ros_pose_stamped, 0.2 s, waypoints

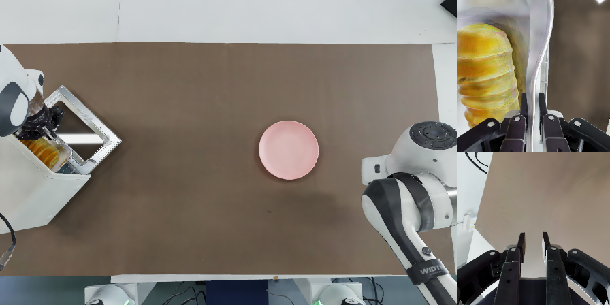R 380 -465 127, -41 -28 -87, 72 49 -50, 25. L 580 521 102, -29 25 -93, 68 -63 -38, 12. Camera 442 -20 846, 11 0 -99, 0 -100 0
right_pose: {position: {x: 0.3804, y: -0.4646, z: 0.1275}, orientation: {x: -0.451, y: -0.855, z: 0.229, w: 0.119}}
right_gripper: {position: 0.0252}
left_pose: {position: {x: 0.5800, y: 0.5208, z: 0.1015}, orientation: {x: -0.898, y: -0.395, z: 0.085, w: 0.174}}
left_gripper: {position: 0.0123}

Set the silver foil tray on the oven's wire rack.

right_pose: {position: {x: 0.3802, y: -0.4646, z: 0.1274}, orientation: {x: -0.451, y: -0.855, z: 0.229, w: 0.119}}
right_gripper: {position: 0.0255}
left_pose: {position: {x: 0.5800, y: 0.5206, z: 0.1015}, orientation: {x: -0.898, y: -0.394, z: 0.085, w: 0.174}}
left_gripper: {position: 0.0254}
